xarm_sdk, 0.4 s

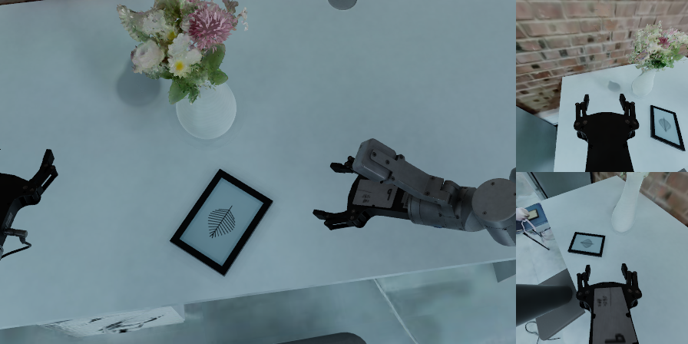R 383 -107 136, 39 73 -57, 88 -47 0, 70. L 459 324 221, 93 -26 -27, -27 -96 0, 70. Camera 113 38 1044, 33 -4 -94, -12 -99 0
right.set_servo_cartesian([382.7, -106.7, 135.8, -179.8, -55.3, 61.7])
right.set_gripper_position(850)
left.set_servo_cartesian([458.7, 324.0, 221.1, 179.6, -74.2, -15.2])
left.set_gripper_position(850)

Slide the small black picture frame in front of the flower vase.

finish()
